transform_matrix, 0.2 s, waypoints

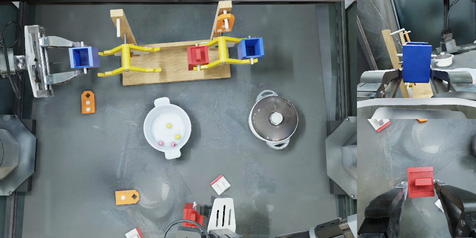R -143 -42 95, 13 49 -86, 99 -8 11, 40. L 207 207 177, 8 -100 3, -97 -8 -22, 40. Camera -2 -9 857, 12 1 -99, 1 -100 -1
right matrix: 0.017 0.991 0.135 -0.143 0.868 -0.081 0.490 -0.042 0.496 0.109 -0.861 0.095; gripper: 0.040
left matrix: -0.223 -0.971 0.080 0.207 0.007 -0.084 -0.996 0.207 0.975 -0.222 0.026 0.177; gripper: 0.040

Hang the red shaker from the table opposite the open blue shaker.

right matrix: 0.009 0.988 0.153 -0.111 0.886 -0.079 0.456 -0.029 0.463 0.131 -0.877 0.120; gripper: 0.000
left matrix: -0.223 -0.971 0.081 0.208 0.007 -0.085 -0.996 0.207 0.975 -0.222 0.026 0.177; gripper: 0.000
